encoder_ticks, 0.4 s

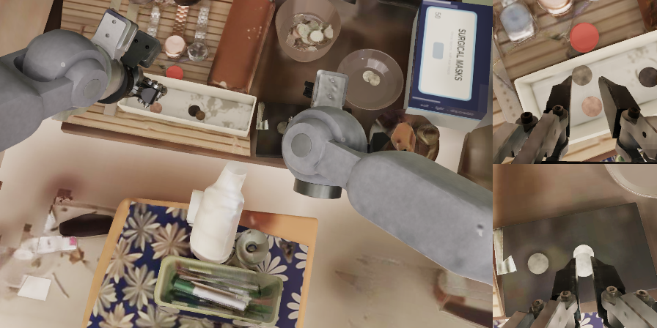R joints -143 -58 93 90 149 -16 54, 605 -119 47, 42 -1 -91, -2 -100 0, 15. L joints 137 60 -79 -78 -122 33 -12, 649 154 45, 38 -18 -91, -42 -91 0, 25. Camera 251 -54 950, 30 4 -95, 13 -99 0
419,1390,3108,3070,3741,1864,2661,15,3601,2734,1147,1159,658,2422,1909,25

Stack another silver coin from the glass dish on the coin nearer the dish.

397,1375,3102,3035,3728,1861,2642,0,3602,2776,1211,1189,631,2378,1940,26
